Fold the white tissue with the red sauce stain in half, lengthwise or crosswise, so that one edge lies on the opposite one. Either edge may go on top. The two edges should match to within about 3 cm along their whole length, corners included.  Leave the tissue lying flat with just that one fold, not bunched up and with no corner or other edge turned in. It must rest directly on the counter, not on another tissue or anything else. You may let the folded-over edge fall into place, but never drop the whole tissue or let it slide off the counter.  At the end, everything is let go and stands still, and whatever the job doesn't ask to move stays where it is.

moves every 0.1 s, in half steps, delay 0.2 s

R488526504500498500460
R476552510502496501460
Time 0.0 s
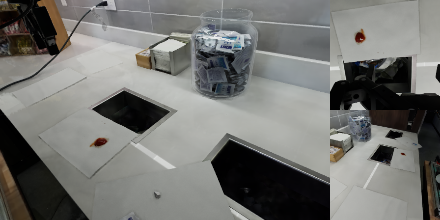C537 R426541376499600496430503571088e343454295

R466576515503494499460
R458590523504492498466
R454594525506492499475
R464568522506496499485
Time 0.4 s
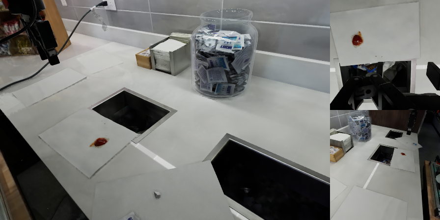C537 R424548376499600495428503570062e343454295

R467566521506498499494
R467568524506498499500
R462580525506496499500
R468564522
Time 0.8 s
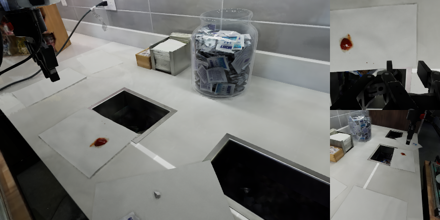C537 R419559378500600496426502567042e344454296

R469568520
R468572522504498501500
R464584524504496501500
R471568522
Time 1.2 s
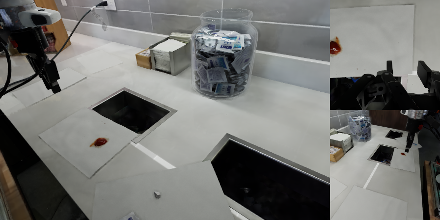C537 R414569379500600497424502565042e346453298

R472572520504496501500
R477570520
R478570519504498501500
R479566517
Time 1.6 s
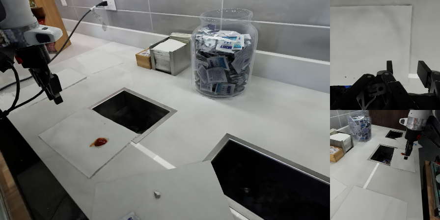C537 R411580381500600497422502563042e350451302

R483550515504498501500
R487542516
R490534515
R491530513
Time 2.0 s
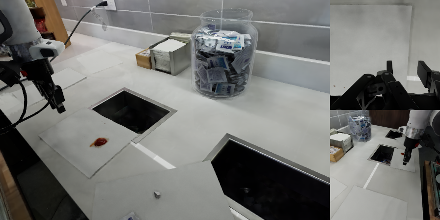C537 R409589382500600498421501562042e354450308

R491528513
R491526513
R491524513503500499500
R491524513
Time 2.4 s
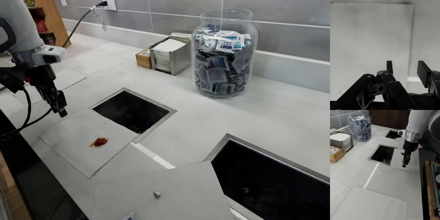C537 R408593382500600499421501561042e357450311

R492522512
R493516510
R493510510
R494506508
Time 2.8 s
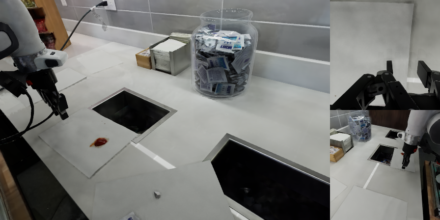C537 R408596382500600499420501560042e359449314

R494502508
R496502509
R496502509
R496502509
R496502509
R494502508
R494502508
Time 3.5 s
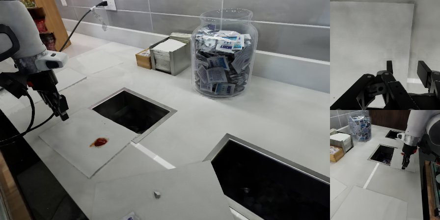C537 R408596383500600499420501560042e360449315

R494502506
R495500504
R496500502
R496500502
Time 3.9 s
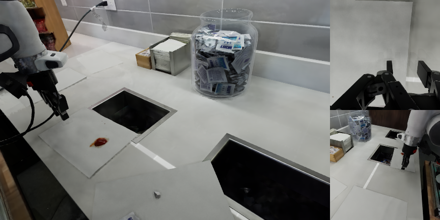C537 R407596383500600499421501561042e360449315

R496500502
R496500502
R496500502
hold
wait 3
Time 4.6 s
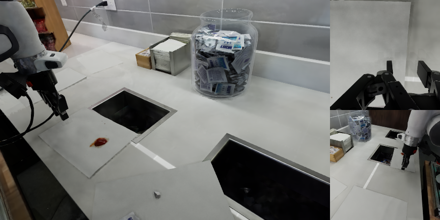C537 R407597383500600500421500561042e360449315

hold
R500504500
R500510500
R500516500
R500522500
R502524501
R502526501
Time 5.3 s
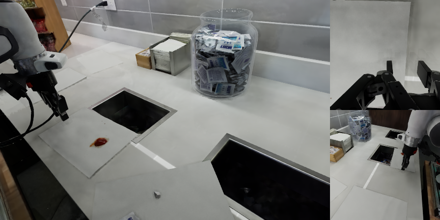C537 R407597383500600500421500561042e361449316

R503526499
R503526499
R503524499
R504524501
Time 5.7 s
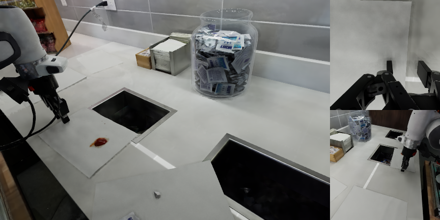C537 R406600384500600500421500561042e363450318

R500500500500500500500
hold
R500498500
hold
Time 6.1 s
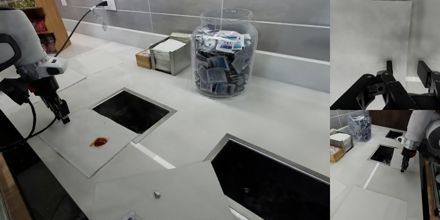C537 R406601384500600501421500562042e363450319

R500498500500500500460
R498498499500500500460
R498500499500500500460
R498502496499500502470
R498502496499500502479
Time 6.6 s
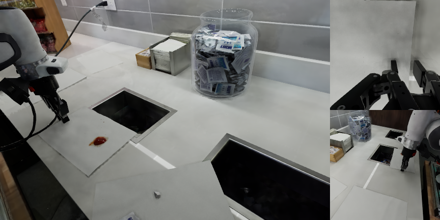C537 R407600384501600501421500562021e363450319

R500504493497500501489
R500504493497500501491
R502504494497500501491
R502502494497500501491
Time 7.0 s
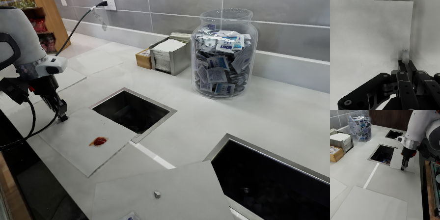C537 R406600384501600502421500562009e363450318

R502502494
R502502494
R502502494
R502502494
R501484496
R499466494
R504434491501498506491
R511400491506498509491
R529372481515498517491
R543356471522498522491
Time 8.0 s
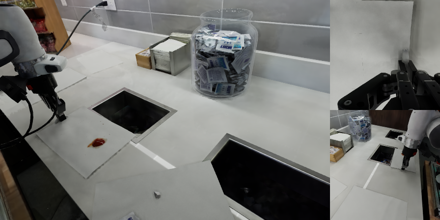C537 R406598383499600500422499562009e361450315

R561362456527496528491
R571374444531496533491
R573404441529494532491
R569432447524494528491
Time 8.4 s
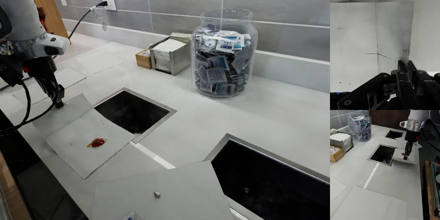C537 R413581379489599508424487563009e353451301

R556454460519494522491
R545468472515494517491
R536478483510494514491
R532486485507496512491
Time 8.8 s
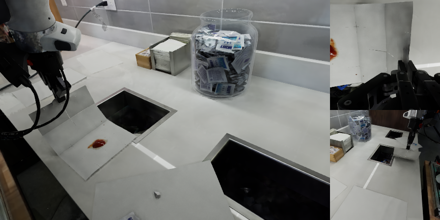C537 R422571370477595520426470560009e353452294

R531490487506496509491
R529492486506496509491
R529492486506496509491
R529490486506496509491
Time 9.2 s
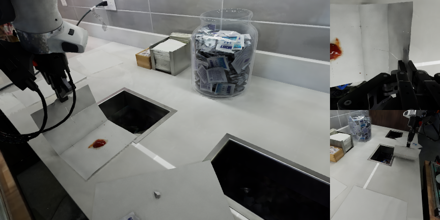C537 R426570368473594522427465559009e355452295

R528490487506496509491
R528490487507496507491
R524490490506496506491
R517492492504496505491
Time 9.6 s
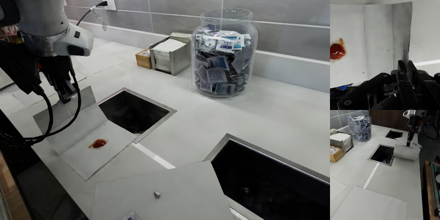C537 R428570366471592524428462559009e357451296

R513492494502496504491
R511492498503496502491
R511490498503496502491
R511490498503496502491
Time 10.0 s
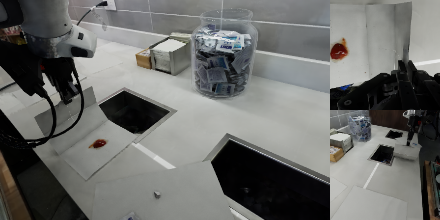C537 R429570365470592525429461558009e358451297

R511490498503496502491
R511490498503496502491
R511490498503496502491
R509492497
R507496497
R504498498
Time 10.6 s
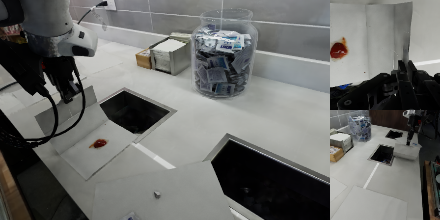C537 R430569365469592525428460557009e358451297

hold
hold
hold
hold
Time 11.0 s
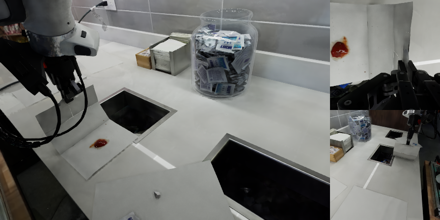C537 R431568365468591525428460557009e359451298

R521504483506498509491
R544510467512496518491
R563522453518496524491
R577534446517498526491
R581544448515498524491
R578556451512496525491
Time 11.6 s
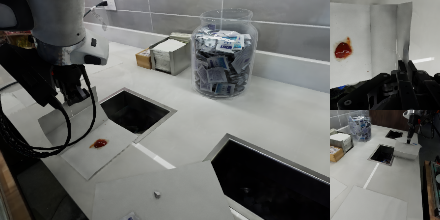C537 R435569360461586532431449552009e365451301

R575566456510496524491
R572574457509496523491
R556564467503496517491
R551568467504496515491
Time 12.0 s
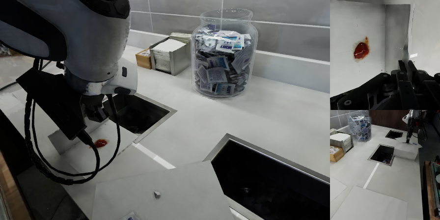C537 R445574353451577541438437546009e381452314

R548572467501496513491
R545580465501496510491
R537580470499498509491
R530580477496496507491
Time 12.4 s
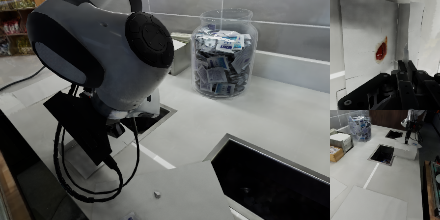C537 R452580349445570545443429542009e396458326

R519568486496496507491
R517548492495498504491
R516532494
R513520494
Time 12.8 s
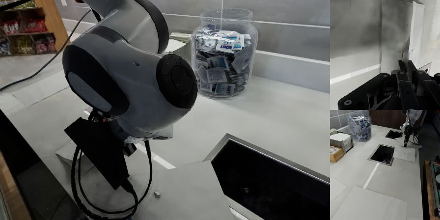C537 R456590345443569544445428541009e406465332

R509512497
R507512497
R507514497
R507516497
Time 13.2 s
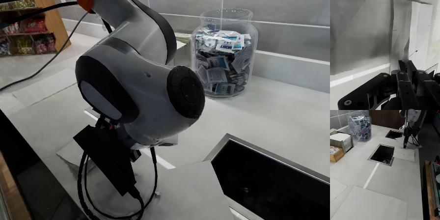C537 R458594344442569543445428542009e409468334

R506514499
R503512499
R502506501
hold
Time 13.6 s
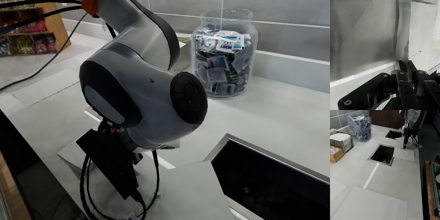C537 R459596343442569544445428542009e411469334

hold
hold
hold
R500502500500500500514
R500500500500500500513
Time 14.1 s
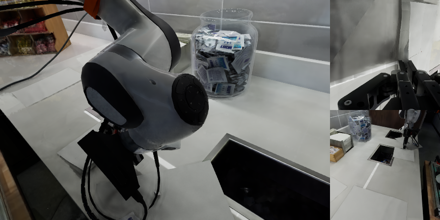C537 R459596344442569543445428542009e411470334

R500500500499500502513
R500500500499500502505
hold
hold
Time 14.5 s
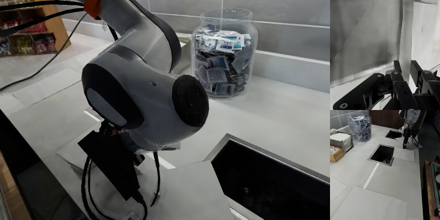C537 R459596344442569544445428541022e412470334

hold
hold
hold
hold
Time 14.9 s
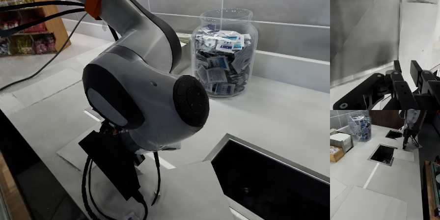C537 R459596344442569544445427541022e412470334

hold
R508484491498500499516
R517468485498500499516
R526430476498500499540
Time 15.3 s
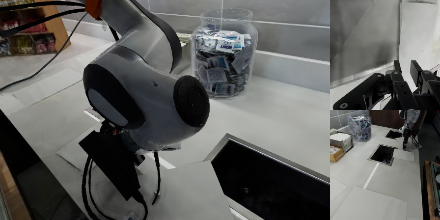C537 R459596344442569544445427541023e412470334

R530396470498500499531
R527372470498500499540
R521360476498500499539
R508396484499500497530
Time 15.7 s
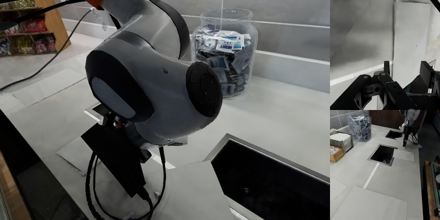C537 R463589341442568544446427541054e411469332

R499438490499500497521
R492474494498498499512
R486492496
R486498496
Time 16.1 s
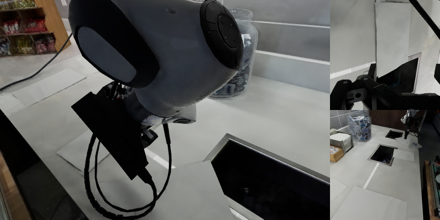C537 R467574340443569545445427541087e407464328

R489498495
R489498495
R489498495
R491498496
R491498496
R491498496
R489498498
R491498496
R489498498
R491498499
